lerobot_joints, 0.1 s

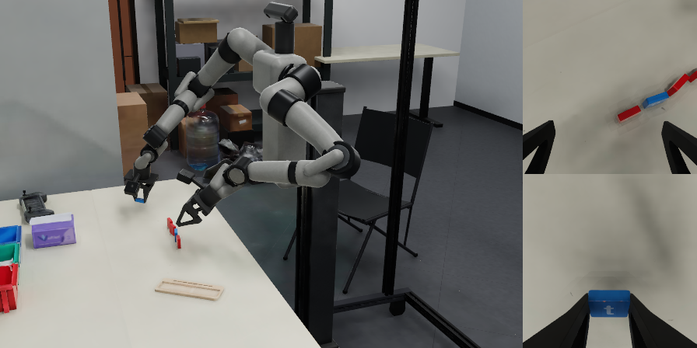R joints -34 43 -60 -98 -2 70 -36, 457 -247 43, 7 -19 -98, 86 -48 15, 31. L joints 24 67 -16 -149 40 35 15, 383 113 115, 63 -39 -67, -53 -85 -1, 87. Torso joints 706. Base. Camera 728 1685 830, -33 -88 -34, -94 35 0
{"right_j1.pos": -34.0, "right_j2.pos": 43.1, "right_j3.pos": -59.8, "right_j4.pos": -97.7, "right_j5.pos": -2.3, "right_j6.pos": 70.4, "right_j7.pos": -35.9, "right_grip.pos": 34, "left_j1.pos": 24.1, "left_j2.pos": 67.3, "left_j3.pos": -15.7, "left_j4.pos": -149.1, "left_j5.pos": 39.7, "left_j6.pos": 34.6, "left_j7.pos": 15.2, "left_grip.pos": 97, "t1.pos": 706.3, "forward.pos": 0.0, "left.pos": 0.0, "turn_left.pos": 0.0}

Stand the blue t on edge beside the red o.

{"right_j1.pos": -25.3, "right_j2.pos": 47.2, "right_j3.pos": -50.8, "right_j4.pos": -107.2, "right_j5.pos": 3.0, "right_j6.pos": 72.1, "right_j7.pos": -25.4, "right_grip.pos": 0, "left_j1.pos": 24.1, "left_j2.pos": 67.3, "left_j3.pos": -15.7, "left_j4.pos": -149.1, "left_j5.pos": 39.7, "left_j6.pos": 34.6, "left_j7.pos": 15.2, "left_grip.pos": 98, "t1.pos": 706.3, "forward.pos": 0.0, "left.pos": 0.0, "turn_left.pos": 0.0}
